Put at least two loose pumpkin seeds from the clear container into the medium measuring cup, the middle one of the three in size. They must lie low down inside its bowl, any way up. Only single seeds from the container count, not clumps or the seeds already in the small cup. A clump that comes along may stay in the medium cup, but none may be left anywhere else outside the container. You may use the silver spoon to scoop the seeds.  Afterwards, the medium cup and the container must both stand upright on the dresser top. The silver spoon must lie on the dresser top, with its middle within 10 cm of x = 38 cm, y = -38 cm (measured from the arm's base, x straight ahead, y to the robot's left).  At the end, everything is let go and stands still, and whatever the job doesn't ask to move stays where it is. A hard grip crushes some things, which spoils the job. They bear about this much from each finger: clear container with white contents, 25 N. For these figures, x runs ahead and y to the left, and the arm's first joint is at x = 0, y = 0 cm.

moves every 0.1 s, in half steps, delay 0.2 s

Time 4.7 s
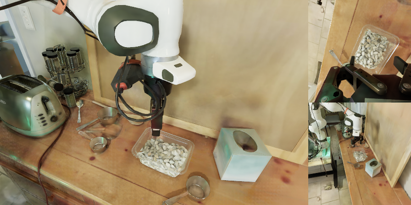C535 R510593345499600497510503599088e399494308

R530498512506510498500
R517488515504506499500
R511488511
R509490508
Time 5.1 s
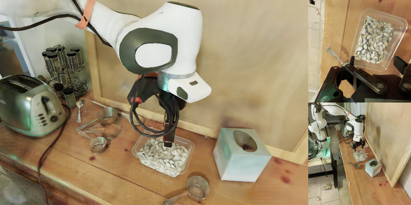C535 R516597344500600498517502599088e405497309

R508492507
R505496503
R504498502
hold
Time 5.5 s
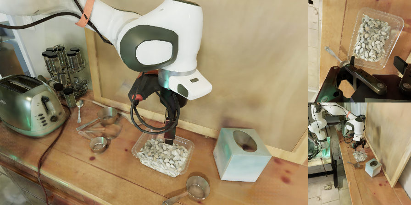C535 R517595345500600500518500598088e406498309

hold
hold
hold
hold
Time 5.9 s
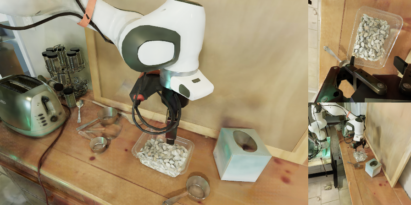C535 R517596345500600500519500598088e406498309

hold
hold
hold
R497530492500500500460
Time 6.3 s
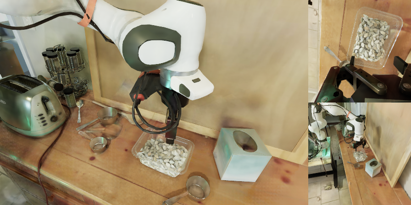C535 R517595345499600500519500598088e406498309

R497558487500500500460
R496568485500500500460
R498576484500500497460
R499572486502500496460
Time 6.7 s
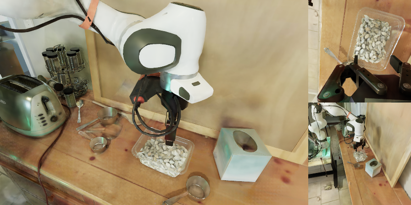C535 R516600344497600499519501598065e408499309

R500564487502500493465
R499550488502498493474
R498540491502498493484
R498532491501498494493
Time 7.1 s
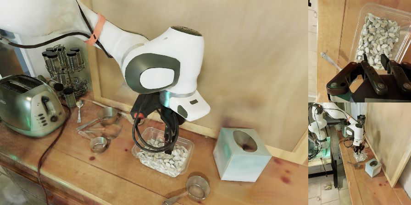C535 R516610343497600499520501598027e410501310

R498528491501498494500
R498526491502498493500
R498526491502498493500
R498526491501498494500
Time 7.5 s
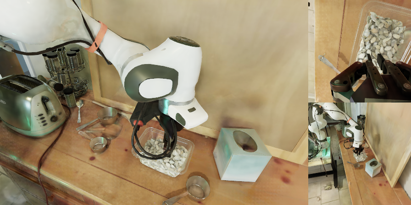C535 R516614342497600499520501598020e411501310

R498526491501496494500
R499522493501496494500
R501516494502496493500
R501510494502496493500
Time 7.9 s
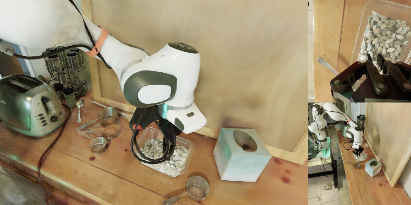C535 R516617341497600499521501598020e412502310

R501508494501496494500
R501506494501496494500
R499506496501496494500
R499504496
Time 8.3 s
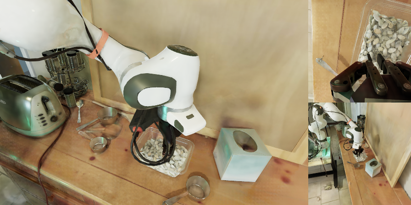C535 R516617341498600500521501598020e412502310

R496502495
R496498495
R496494498
R494492499
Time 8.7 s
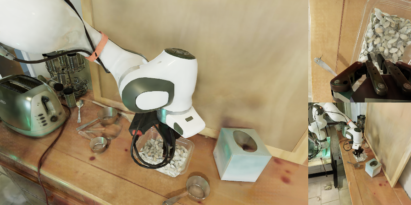C535 R516619341499600500519500598020e412502310

R496492501
R496494501
hold
hold
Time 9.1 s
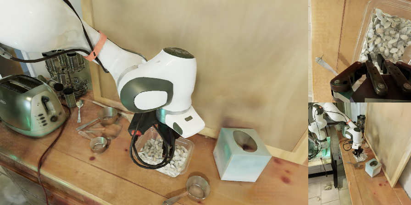C535 R516618341500600500519500598020e411501310

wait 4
R504514502
R507528502
R508534504
R511538504
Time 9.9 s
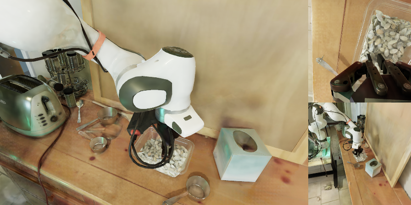C535 R515618340500600500519500598020e411501310

R511534504
R511528504
R511520504
R510520503
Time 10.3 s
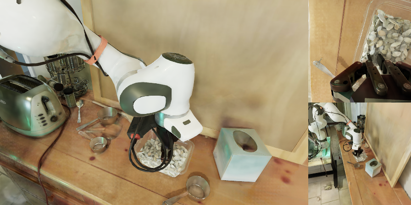C535 R515622341499600500519500598020e412502310

R510520503502500499480
R510520503502500499480
R508520504500500500483
R508520504500500500491
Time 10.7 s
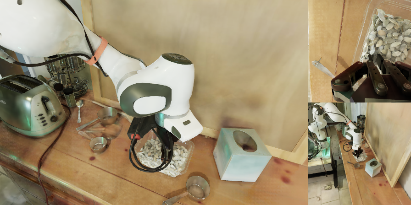C535 R515622341500600500519500598009e412502310

R508520504500500500491
R507518502500500500491
R507518502
R507518502
R507518502
R507518502
R511478504
R517438505500502500491
R534426486500508500491
R548418464500514503491
R549426452500516503491
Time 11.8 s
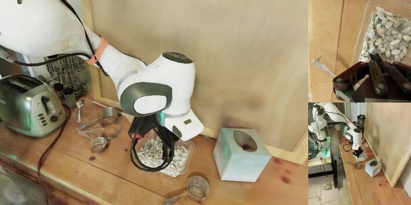C535 R518619341501600500519500598009e412502310

R553436441501520504491
R556448435501520504491
R559458439499520506491
R563474438499520506491
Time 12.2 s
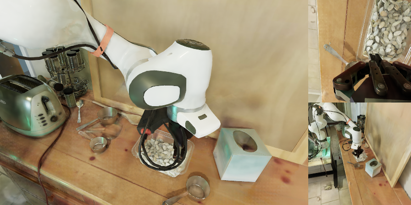C535 R525610332502600500526499596009e414503308

R564488442502522506491
R560494447502520506491
R544510465502516506491
R528520483499510506491
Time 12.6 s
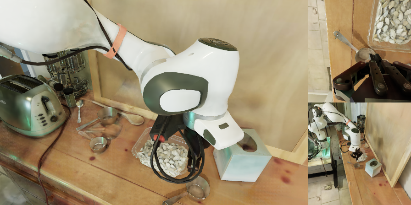C535 R534609323502600500535499594009e418506307

R515522496499508506491
R510518503501506504491
R510510503
R510504503
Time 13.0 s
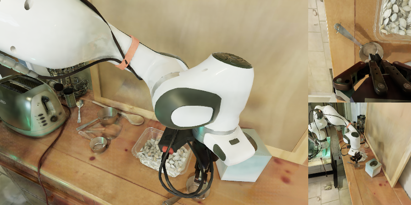C535 R536615320500600500537500593009e422510306

R511502501
R512502503
R511502501
R511500501
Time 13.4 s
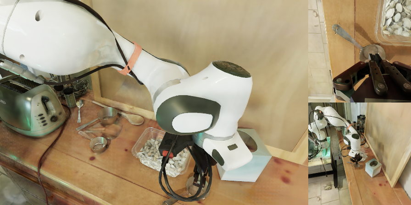C535 R536618320499600499537501593009e423512307

R511496501
R511490501
R511486501
R510484500
